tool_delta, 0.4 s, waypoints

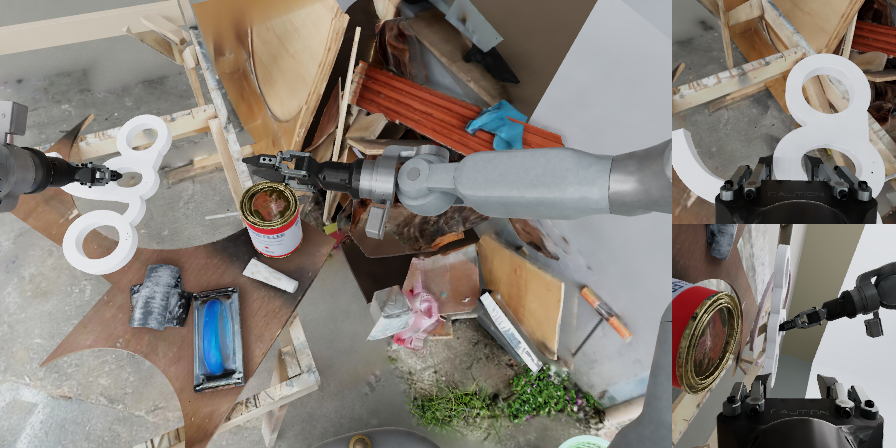R -141 581 434, -98 9 20, -14 -96 -23, 51. L -428 654 469, 12 82 55, 99 -5 -15, 35. Camera 798, 0 87 49, 100 0 0

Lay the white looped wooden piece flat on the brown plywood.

R501501486500500500501 L442402523515487477465
